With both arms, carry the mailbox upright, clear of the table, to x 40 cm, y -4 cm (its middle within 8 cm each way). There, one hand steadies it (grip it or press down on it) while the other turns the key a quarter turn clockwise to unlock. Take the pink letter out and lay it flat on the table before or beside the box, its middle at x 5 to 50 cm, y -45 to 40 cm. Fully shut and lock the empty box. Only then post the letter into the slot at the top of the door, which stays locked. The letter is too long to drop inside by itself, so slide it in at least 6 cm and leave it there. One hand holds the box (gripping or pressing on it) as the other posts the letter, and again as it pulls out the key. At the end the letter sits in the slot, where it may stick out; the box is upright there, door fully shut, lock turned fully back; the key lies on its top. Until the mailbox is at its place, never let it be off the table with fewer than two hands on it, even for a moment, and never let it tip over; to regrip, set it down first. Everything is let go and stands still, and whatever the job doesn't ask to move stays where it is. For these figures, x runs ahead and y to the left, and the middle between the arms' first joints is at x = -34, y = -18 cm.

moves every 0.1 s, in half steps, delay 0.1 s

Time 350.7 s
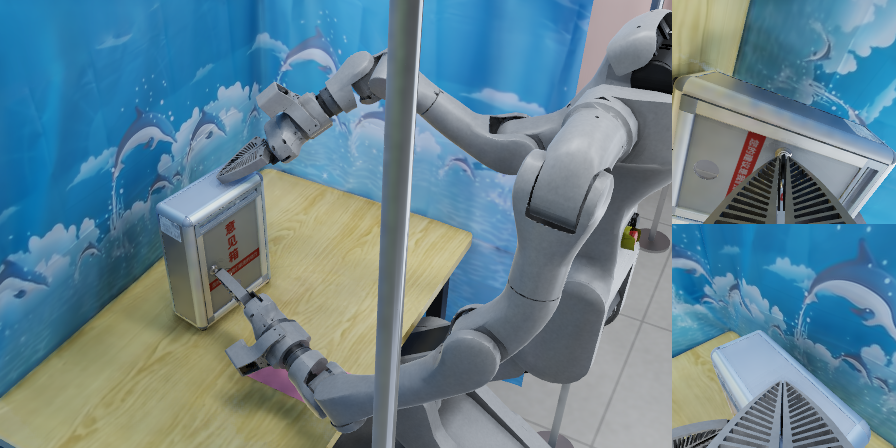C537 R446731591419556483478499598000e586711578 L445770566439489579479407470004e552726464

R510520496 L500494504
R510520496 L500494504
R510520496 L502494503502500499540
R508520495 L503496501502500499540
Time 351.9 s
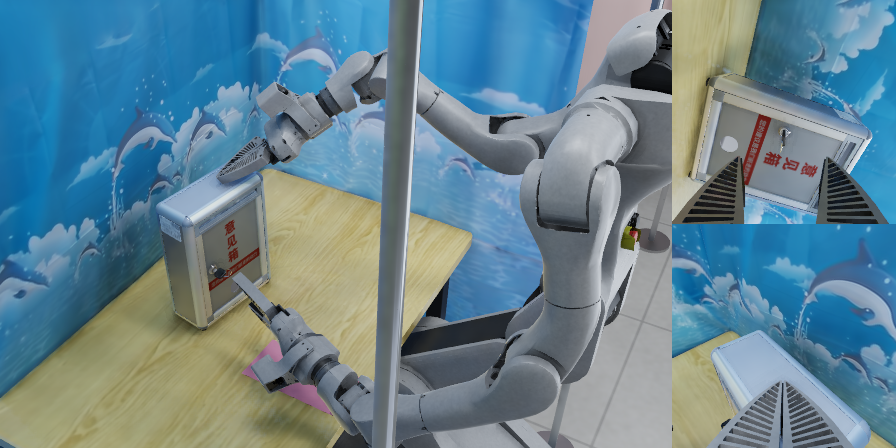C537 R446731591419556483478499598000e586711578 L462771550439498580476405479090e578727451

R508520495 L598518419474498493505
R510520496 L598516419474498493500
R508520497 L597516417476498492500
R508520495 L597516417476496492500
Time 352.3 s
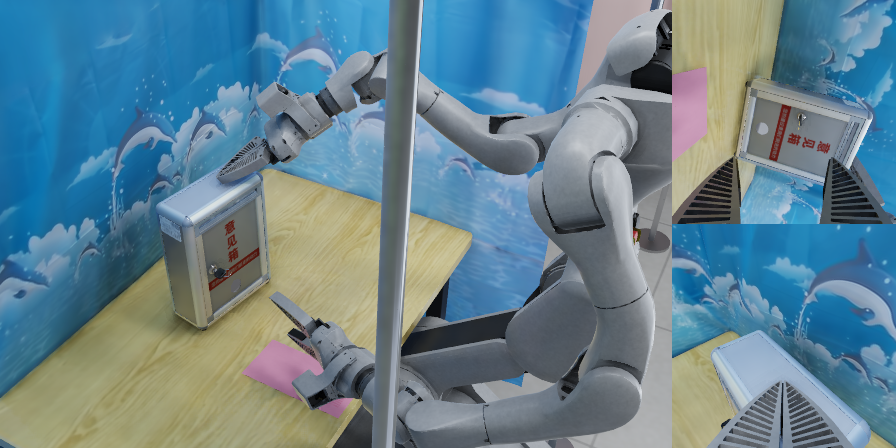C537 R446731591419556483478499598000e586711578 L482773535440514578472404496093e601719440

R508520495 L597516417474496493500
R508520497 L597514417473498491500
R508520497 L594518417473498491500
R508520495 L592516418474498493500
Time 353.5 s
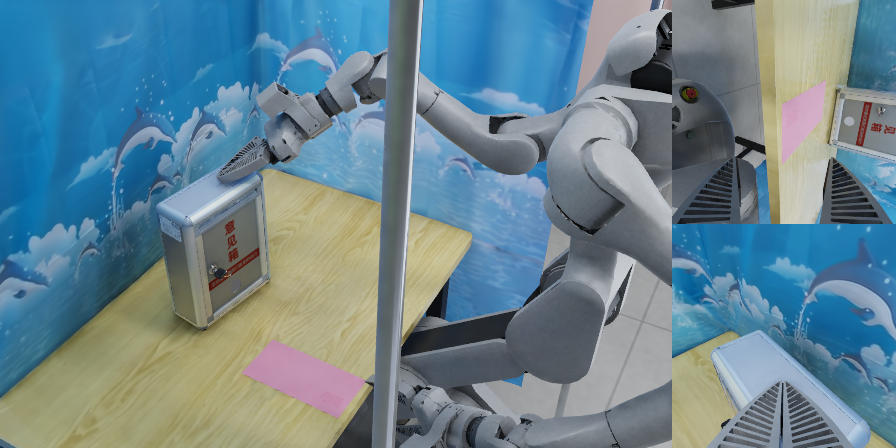C537 R446731591419556483478499598000e586711578 L523798504444548567457413526093e629696431

R508520495 L493498493
R508520497 L493500493
R508520497 L493500493
R508520495 L497500495
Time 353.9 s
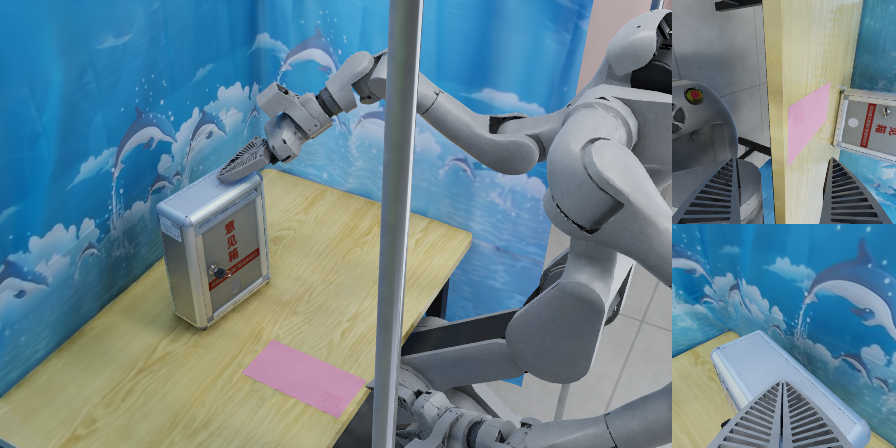C537 R446731591419556483478499598000e586711578 L522798504443548567458413526093e628697430

R508520495
R508520497
R510520496
R508520495
R507520496
R510520496
R510520496
R507520496
R508520495
R510520496
R508520497
R508520495
R508520495
R508520497
R510520496
R508520495
R507520496
R508520497
R510520496
R508520495
R507520496
R508520497
R510520496
R508520495
R508520495
R508520497
R508520497
R508520495
R508520495
R508520497
R508520497
R508520495
R508520495
R510520496
R508520497
R508520497
R508520495
R508520495
R508520497
R510520496
R508520495
R508520495
R508520497
R508520497
R508520495
R508520495
R508520497
R510520496
R508520495
R507520496
R508520497
R510520496 L492528514502498503500
R508520495 L485558528504498507500
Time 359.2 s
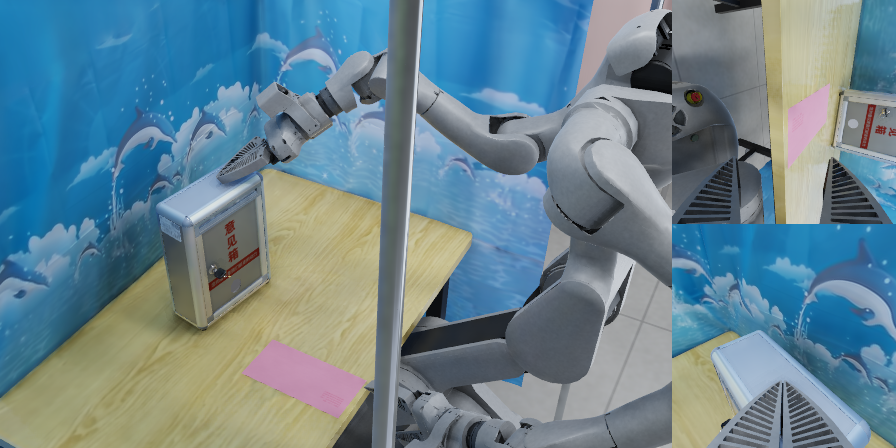C537 R446731591419556483478499598000e586711578 L522801504443547567459413527093e627699431

R507520496 L474566538507496507500
R508520497 L466560536505496508500
R510520496 L454538539503498505500
R508520495 L442518539
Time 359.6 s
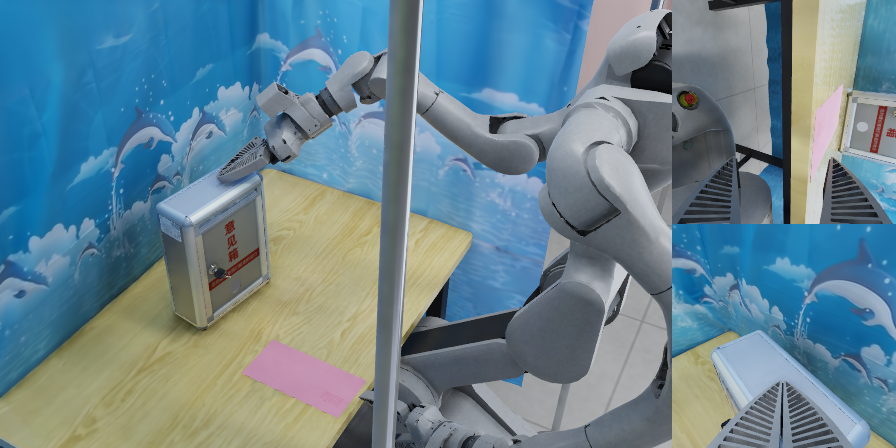C537 R446731591419556483478499598000e586711578 L517813511439543567462410523093e620708436

R508520495 L437506540
R508520497 L436504538
R508520497 L451504531
R508520495 L465506522
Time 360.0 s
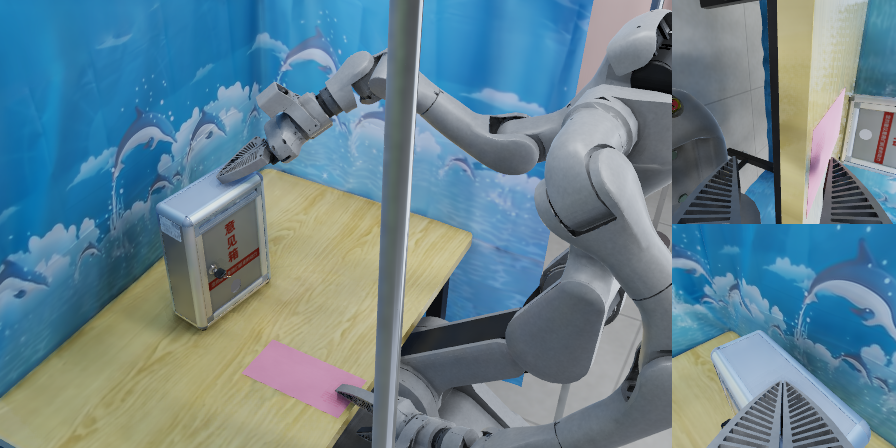C537 R446731591419556483478499598000e586711578 L506814517439542567462410523093e614714439

R508520495 L481510512
R508520497 L492510505
R508520497 L498508504
R508520495 L498506504
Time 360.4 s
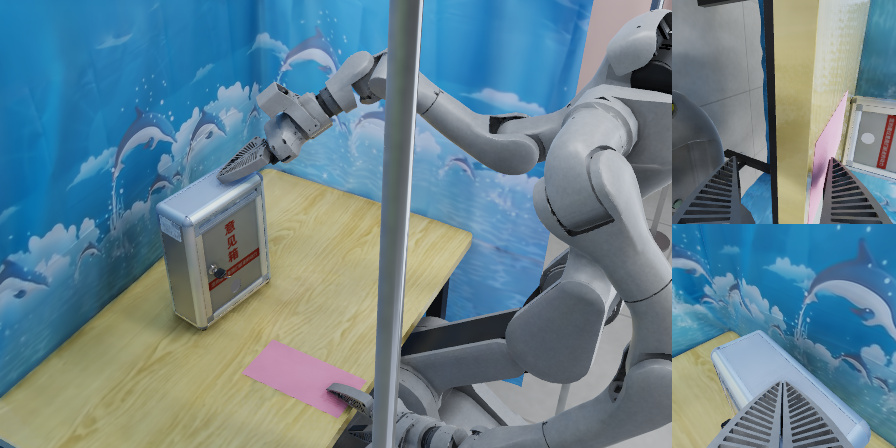C537 R446731591419556483478499598000e586711578 L504816518439542567462410522093e611717440

R508520495 L498506504
R508520497 L497506502
R508520497 L498506501
R508520495 L499508503
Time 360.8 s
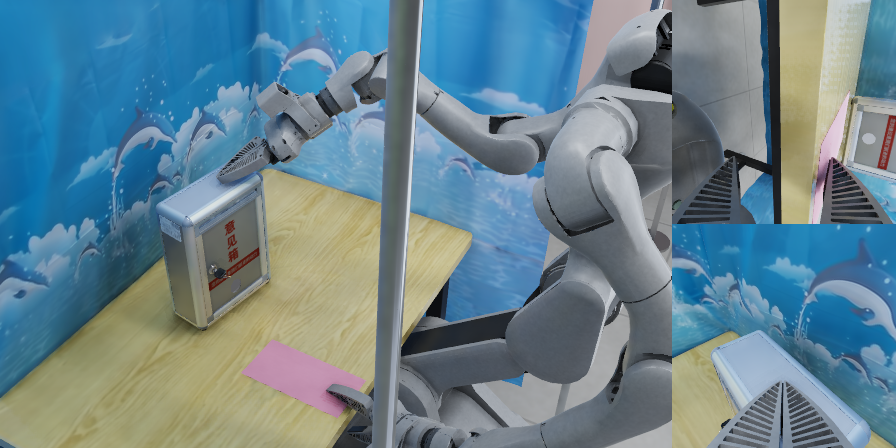C537 R446731591419556483478499598000e586711578 L504817519439542567462410522094e610717440

R508520495 L499506503
R508520497 L500506500
R508520497 L502506499
R508520495 L503506501
R508520495 L501506502
R510520496 L501506502
R508520497 L503504501
R507520496 L503506501
R508520495 L518506491
R510520496 L535504480
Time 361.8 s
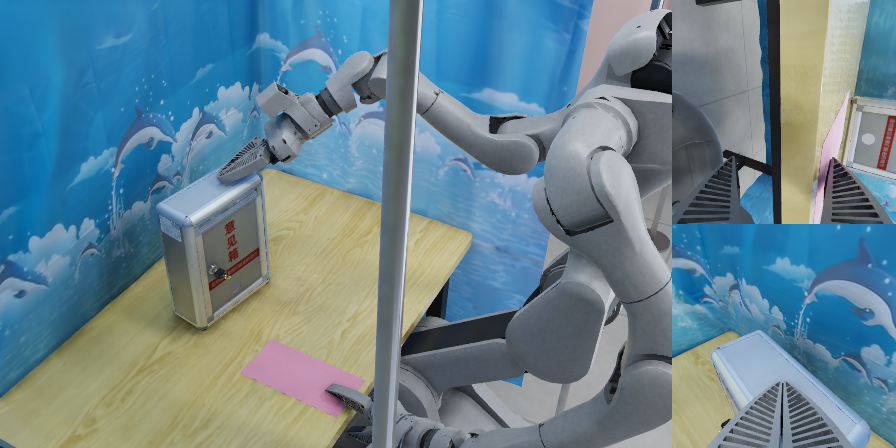C537 R446731591419556483478499598000e586711578 L504817519439541567463410522095e610717440

R510520496 L547504473
R508520495 L547506473
R507520496 L542506476
R508520497 L538504478
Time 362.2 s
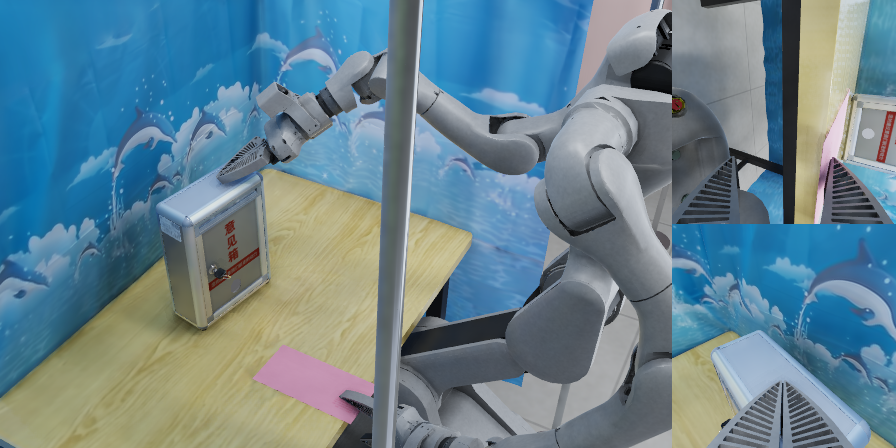C537 R446731591419556483478499598000e586711578 L512817514439541567463410522095e614713438

R510520496 L531492485500500500500
R508520495 L524480489
R507520496 L511470495509500514495
R508520497 L504466500515500524495
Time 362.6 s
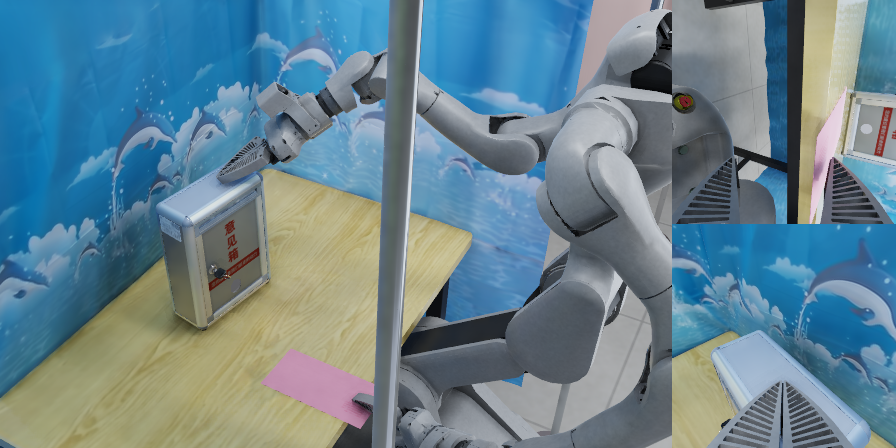C537 R446731591419556483478499598000e586711578 L516813512437537568467408520093e616712437

R510520496 L501470502515500528490
R508520495 L493466504518500531490
R508520495 L490470504519500530490
R510520496 L489472505518500529490
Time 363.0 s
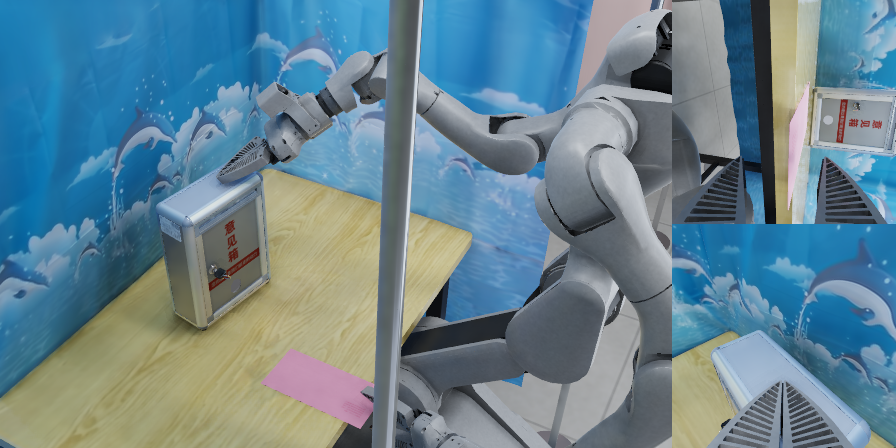C537 R446731591419556483478499598000e586711578 L517807512432514572487401508078e610715438

R508520497 L487482506510500520490
R507520496 L486492504504500510490
R508520495 L490496504502500503490
R510520496 L495498503501500502490
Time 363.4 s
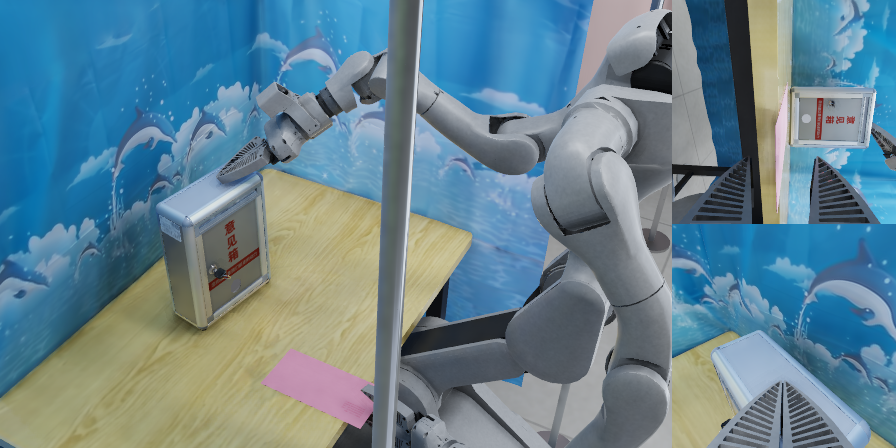C537 R446731591419556483478499598000e586711578 L516805513431505572496400503060e604719440

R508520497 L497496502500500500490
R507520496 L498496501500500500490
R508520495 L500498500502500499490
R510520496 L500500500502500499490
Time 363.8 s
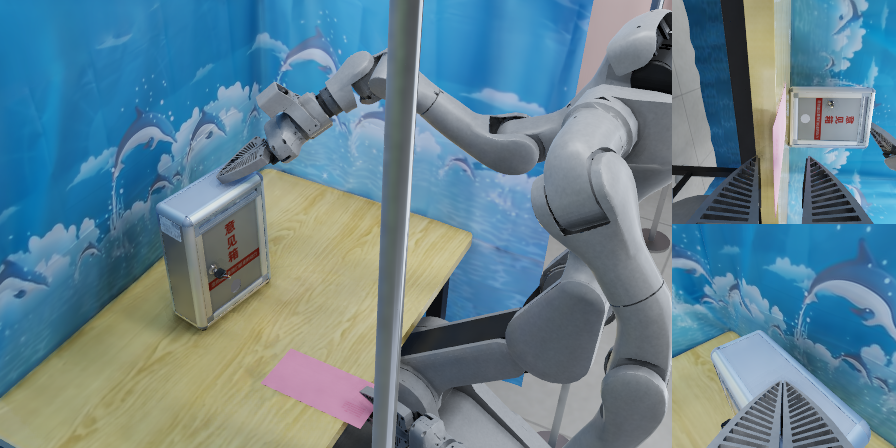C537 R446731591419556483478499598000e586711578 L515804513431505572496400503043e603720440

R508520497 L500498500502500499490
R508520495 L497498499500500500490
R508520495 L498498501500500500490
R508520497 L500500500500500500490
